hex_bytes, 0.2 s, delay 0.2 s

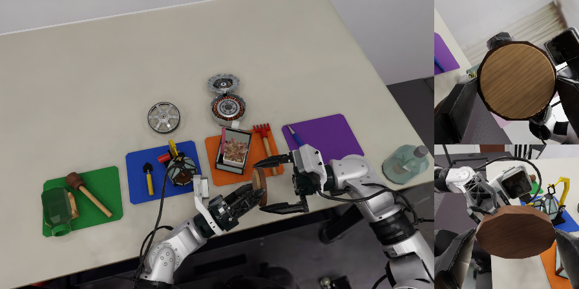R 86 561 218, -98 18 -8, -8 0 100, 83. L 76 566 213, 83 -26 50, 2 -87 -49, 74. Camera 712, 0 88 48, 100 0 0

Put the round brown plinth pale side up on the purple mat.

8388007848008008000027EE7CB7FE85E7988599B2
